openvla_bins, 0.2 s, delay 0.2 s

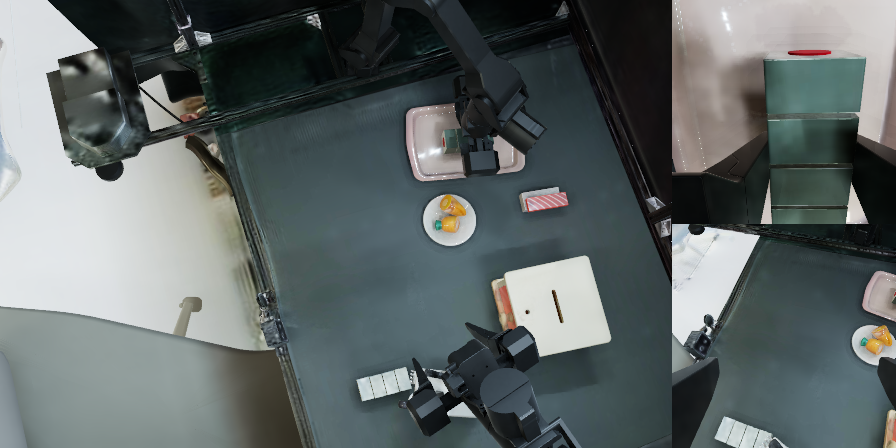R 151 171 981, -42 -48 77, 84 -52 13, 86. L 250 -163 1346, 0 20 98, 9 98 -20, 33. Camera 1324, 0 -20 -98

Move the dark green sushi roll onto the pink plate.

128 128 128 128 128 128 255 128 129 131 128 128 128 76
